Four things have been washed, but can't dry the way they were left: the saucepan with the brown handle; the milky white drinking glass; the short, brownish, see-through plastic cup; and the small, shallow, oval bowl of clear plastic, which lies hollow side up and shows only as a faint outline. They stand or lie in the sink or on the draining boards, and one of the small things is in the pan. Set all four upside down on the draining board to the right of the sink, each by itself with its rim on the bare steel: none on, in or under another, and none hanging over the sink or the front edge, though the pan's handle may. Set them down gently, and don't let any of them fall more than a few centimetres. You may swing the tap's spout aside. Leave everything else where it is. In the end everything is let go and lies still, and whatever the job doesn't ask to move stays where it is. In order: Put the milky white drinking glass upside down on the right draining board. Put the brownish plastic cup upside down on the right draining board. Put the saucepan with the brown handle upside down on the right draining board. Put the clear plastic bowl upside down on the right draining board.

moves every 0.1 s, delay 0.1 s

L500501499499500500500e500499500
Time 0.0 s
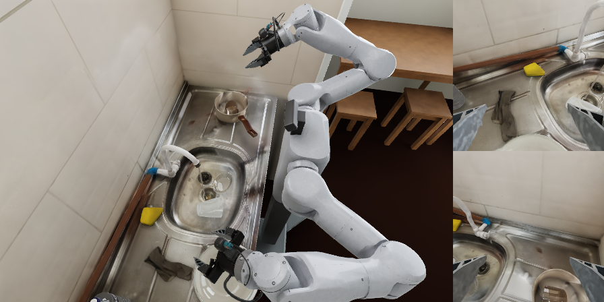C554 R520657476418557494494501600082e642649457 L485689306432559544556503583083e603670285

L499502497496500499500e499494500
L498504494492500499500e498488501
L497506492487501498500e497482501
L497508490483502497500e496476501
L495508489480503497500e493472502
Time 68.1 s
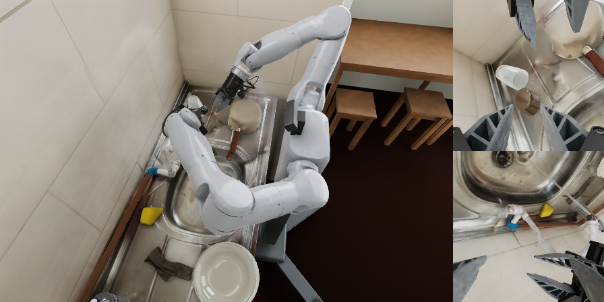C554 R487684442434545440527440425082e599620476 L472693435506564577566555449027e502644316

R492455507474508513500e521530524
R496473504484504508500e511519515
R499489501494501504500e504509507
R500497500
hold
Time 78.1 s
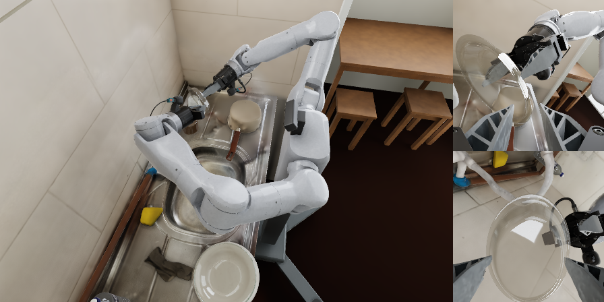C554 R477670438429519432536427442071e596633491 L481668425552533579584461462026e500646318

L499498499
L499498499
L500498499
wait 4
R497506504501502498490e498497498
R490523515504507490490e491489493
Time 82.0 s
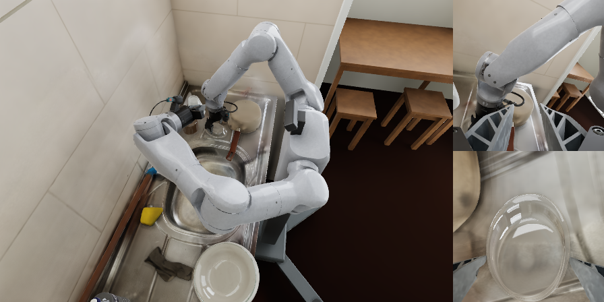C554 R488752469498600502445501416082e535624458 L481668425551533579584461462026e500646317

hold
R501494499
R500488499
R499484500
R499484501
R500484501
R501486501
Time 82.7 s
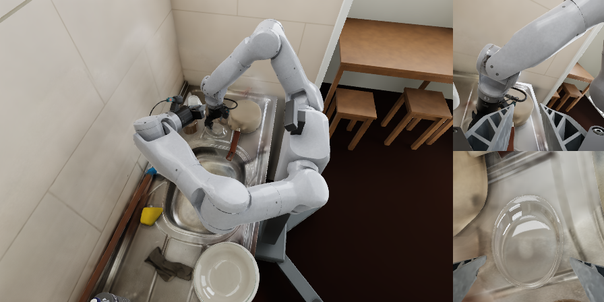C554 R488745469498600502445500416082e538621457 L481668425551533579584461462026e500646317

R500486501
R500485501
R500484501
R500484501
R500484501
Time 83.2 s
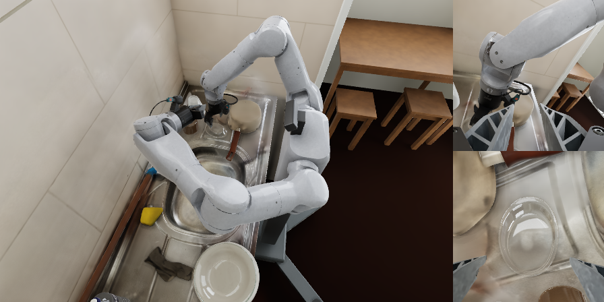C554 R489738468498600502445500416082e542618456 L481668425551533579584461462026e500646317

R500486501
R499492501
R499497501
hold
hold
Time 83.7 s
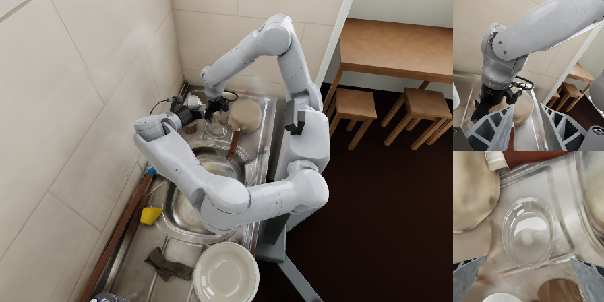C554 R489735468498600502445501416082e544617455 L481668425551533579584461462026e500646317

hold
hold
hold
hold
hold
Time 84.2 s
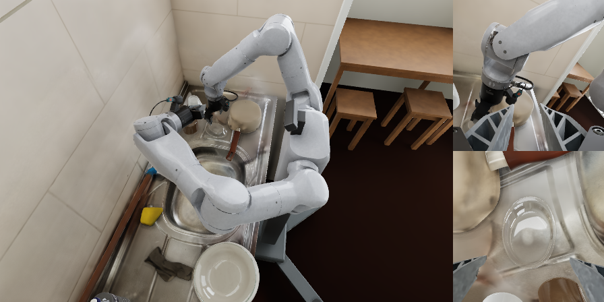C554 R489735469498600502445501416082e544617455 L481668425551533579584461462026e500646317

hold
hold
hold
hold
hold
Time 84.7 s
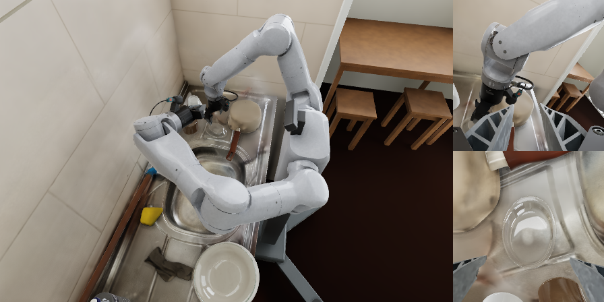C554 R489735469498600502445501416082e544617455 L481668425551533579584461462026e500646317

done
